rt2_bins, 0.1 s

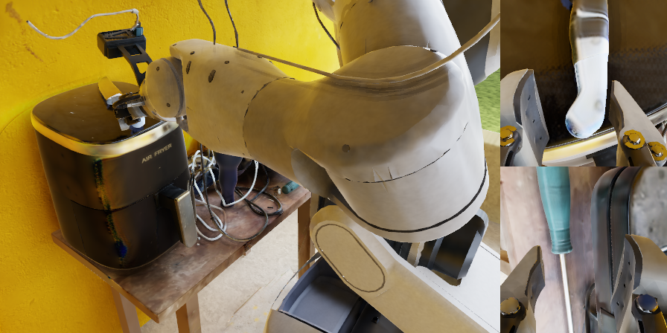R 227 -108 78, 55 48 -68, 81 -14 57, 44. L 370 332 329, 87 -22 -45, -24 -97 0, 41. Camera -204 737 619, 52 -68 -52, -80 -61 0

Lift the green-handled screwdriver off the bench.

0 128 128 126 128 128 128 167 128 128 128 128 128 128 170
